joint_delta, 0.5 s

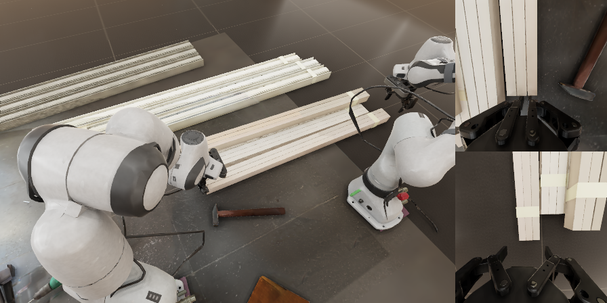R joints 50 -40 -104 -135 -57 130 -101, 298 -845 94, -1 -2 -100, 100 -6 -1, 88. L joints -41 9 -2 -153 3 162 45, 304 168 34, 0 1 -100, -100 2 0, 15. Camera -158 260 979, 51 -23 -83, -42 -91 0

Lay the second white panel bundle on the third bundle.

R520477477532500489462501 L476524485536499486466499
